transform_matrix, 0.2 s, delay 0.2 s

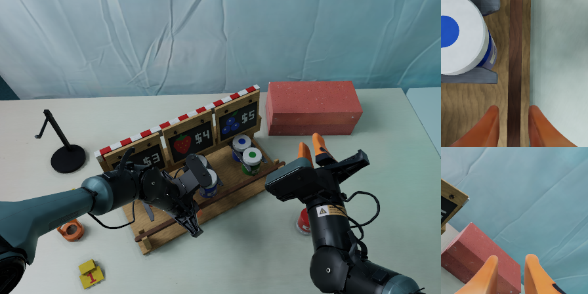R 332 -224 276, 100 -5 -3, -1 -70 71, 23. L 320 -2 65, 19 -37 -91, -88 -47 0, 25. Camera -13 -46 746, 59 -3 -80, -5 -100 0
right matrix: 0.055 -0.009 0.998 0.332 0.709 -0.704 -0.045 -0.224 0.703 0.711 -0.032 0.276; gripper: 0.023
left matrix: 0.426 -0.883 0.195 0.320 -0.802 -0.469 -0.372 -0.002 0.419 0.002 -0.908 0.065; gripper: 0.025

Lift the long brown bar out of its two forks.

right matrix: 0.055 -0.009 0.998 0.332 0.709 -0.704 -0.045 -0.223 0.703 0.710 -0.032 0.276; gripper: 0.024
left matrix: 0.424 -0.884 0.197 0.320 -0.800 -0.468 -0.376 -0.003 0.425 0.002 -0.905 0.067; gripper: 0.023
